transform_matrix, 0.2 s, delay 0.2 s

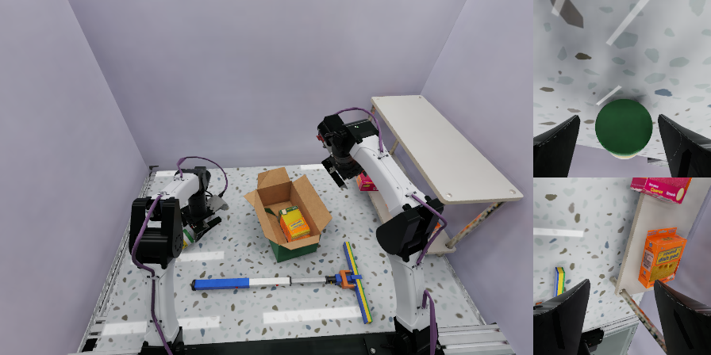R 430 -248 234, 37 -40 -84, 23 -84 50, 66. L 389 315 38, -6 11 -99, -78 -62 -2, 83. Camera -89 68 812, 68 -4 -73, -6 -100 0
right matrix: 0.898 0.233 0.374 0.430 0.382 -0.835 -0.396 -0.248 0.220 0.498 -0.839 0.234; gripper: 0.066
left matrix: 0.622 -0.781 -0.063 0.389 -0.773 -0.625 0.112 0.315 -0.126 -0.021 -0.992 0.038; gripper: 0.083

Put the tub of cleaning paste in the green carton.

right matrix: 0.898 0.232 0.374 0.430 0.381 -0.835 -0.396 -0.248 0.220 0.498 -0.839 0.234
left matrix: 0.569 -0.777 -0.268 0.375 -0.701 -0.629 0.335 0.325 -0.429 -0.003 -0.904 0.029; gripper: 0.084
